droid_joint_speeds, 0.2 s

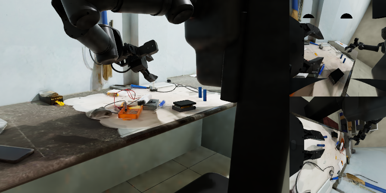R joints 53 -50 -34 -104 -37 -16 84, 233 -322 115, 11 90 -42, 99 -15 -5, 39. L joints -56 91 -89 -139 -10 -16 -4, 274 65 188, 32 -88 -34, -50 15 -85, 82. Camera -558 824 351, 74 -63 -25, -65 -76 0

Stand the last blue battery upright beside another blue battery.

done
